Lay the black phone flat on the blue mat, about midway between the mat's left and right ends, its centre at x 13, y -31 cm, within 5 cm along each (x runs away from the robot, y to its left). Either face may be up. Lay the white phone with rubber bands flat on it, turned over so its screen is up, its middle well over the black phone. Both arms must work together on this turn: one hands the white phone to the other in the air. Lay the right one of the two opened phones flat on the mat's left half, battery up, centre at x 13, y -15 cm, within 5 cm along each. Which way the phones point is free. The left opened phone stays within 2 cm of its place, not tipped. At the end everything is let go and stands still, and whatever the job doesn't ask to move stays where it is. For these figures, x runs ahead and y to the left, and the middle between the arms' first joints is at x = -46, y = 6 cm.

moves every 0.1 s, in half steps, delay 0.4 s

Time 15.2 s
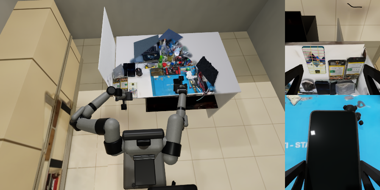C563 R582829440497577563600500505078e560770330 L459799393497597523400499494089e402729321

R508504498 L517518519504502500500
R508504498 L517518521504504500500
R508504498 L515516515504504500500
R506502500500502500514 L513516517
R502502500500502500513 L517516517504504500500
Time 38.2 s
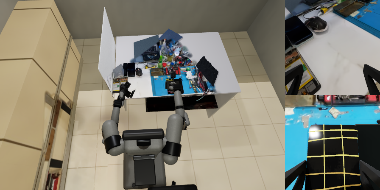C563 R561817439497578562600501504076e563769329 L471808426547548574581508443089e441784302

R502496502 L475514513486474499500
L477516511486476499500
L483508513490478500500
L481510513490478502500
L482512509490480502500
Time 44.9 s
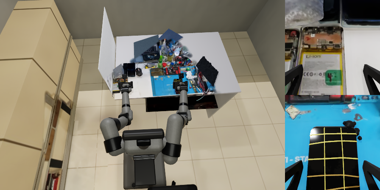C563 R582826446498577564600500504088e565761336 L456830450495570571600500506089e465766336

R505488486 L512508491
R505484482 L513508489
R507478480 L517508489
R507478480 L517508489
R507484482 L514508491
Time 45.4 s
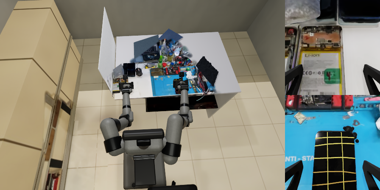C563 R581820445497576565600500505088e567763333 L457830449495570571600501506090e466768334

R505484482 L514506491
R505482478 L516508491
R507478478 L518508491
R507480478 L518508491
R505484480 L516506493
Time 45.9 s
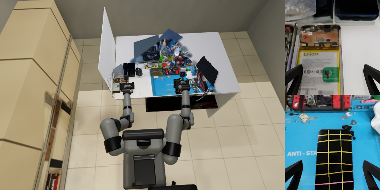C563 R581815441497576565600500505088e570765329 L459830448495570571600502506090e467769333

R505494488 L522506491
R504502492 L529508489
R504504494 L535508490
R504504494 L533508490
R504502496 L525496489
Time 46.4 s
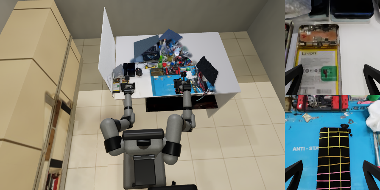C563 R582809438497576565600500504088e572767326 L461830447494570571600502506090e469770332

R502502496 L514484491
R502502496 L504474496
L502466500
L494462500
L486468495
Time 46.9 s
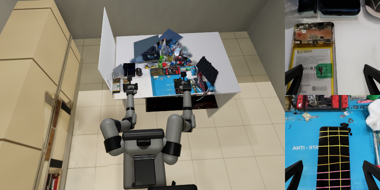C563 R582809437498576564600500504088e572767325 L467830445495571570600502506090e471771331

L480480491
L483486489
L488482493
L490478498
L492482500
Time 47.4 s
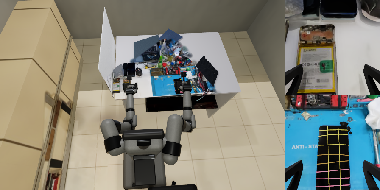C563 R582810437498577564600500504088e572767325 L466825443495572570600501506090e472773327

L492484498e504504492
L494484498e504504492
L492486498
L492484500
L494482502
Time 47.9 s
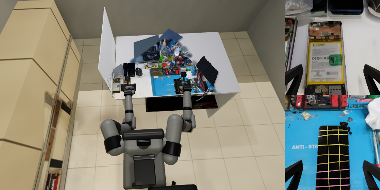C563 R582809437498577564600500504088e572767325 L463823440495572569600501506090e470776324

L492486500
L494486500
L492486500
L492484502
L494484502
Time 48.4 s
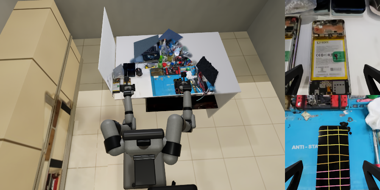C563 R582809437498577564600500504088e572767325 L461822438496572569600500506090e471777323

L494484500
L494486500
L494486500
L494486500
L496486502
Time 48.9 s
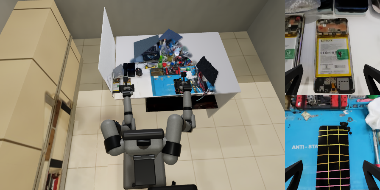C563 R582810437498577564600500504088e572767325 L459822437495572569600501506090e470778321

L498486504
L500486506
L502486506
L502486506
L502486506
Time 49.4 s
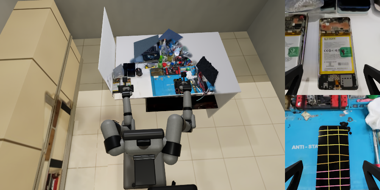C563 R582810437498577564600500504088e572767325 L458821435495572569600501506090e469779320

L500490506
L500494504
hold
hold
hold
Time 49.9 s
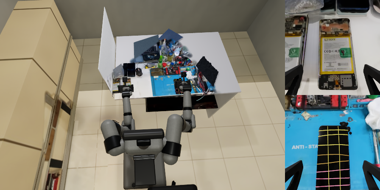C563 R582810437498577564600500504088e572767325 L458820435495572570600501506090e469779320

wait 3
L504510506500496500500
L505522512502494500500
L509528514502492498500
L502522506500494500500
L502518508
L500520510
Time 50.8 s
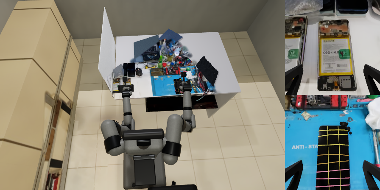C563 R582810437498577564600500504089e572767325 L459821437496571570600500506090e469778321

L498524508498496500500
L498524504
L500520506
L500516504
L498514500
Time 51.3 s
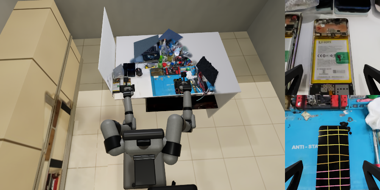C563 R582810437498577564600500504089e572767325 L460826439494571570600500508090e471777323

L498508500
L498506500
L498504500500498500460
L498504500500498500460
L498504500500498502460
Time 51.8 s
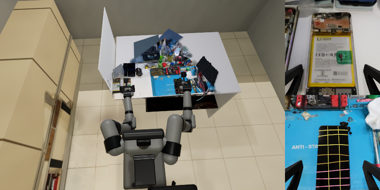C563 R582810437498577564600500504089e572767325 L460830440494571570600499509090e471776325

L498504498500498502460
L498502498500498500460
L498502498500500500460
L498488498
L500476496
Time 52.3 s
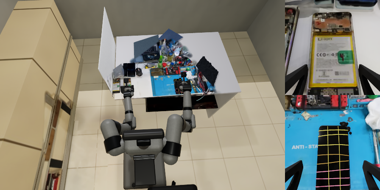C563 R582810437498577564600500504089e572767325 L460830440494571570600500509075e471775325

L500468494
L504474498
L500474498
L502474494
L504466496
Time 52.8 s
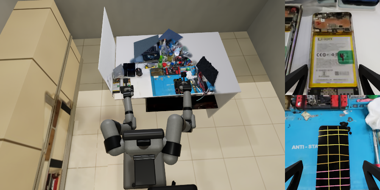C563 R582810437498577564600500504089e572767325 L459829439493572569599499510075e471776324

L504472498
L502484500
L502494500
L502496500
L504496500
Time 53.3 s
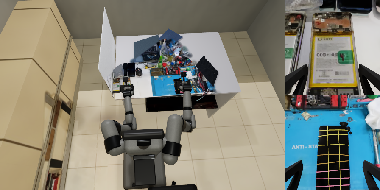C563 R582810437498577564600500504089e572767325 L459823438493571570599499511075e472777322

L502496500
hold
hold
hold
hold
